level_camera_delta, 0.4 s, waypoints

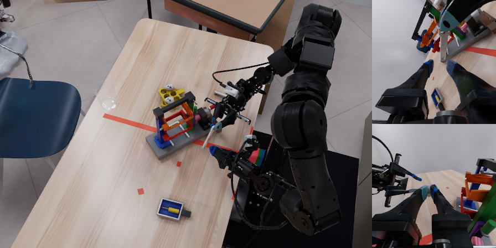R 91 988 628, -58 -9 -81, -82 4 57, 6. L 91 1006 554, -72 18 67, 49 82 31, 26. Camera 1151, 0 84 54, 100 0 0

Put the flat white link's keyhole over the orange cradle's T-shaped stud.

R517487541523468522494 L503501501501499499501
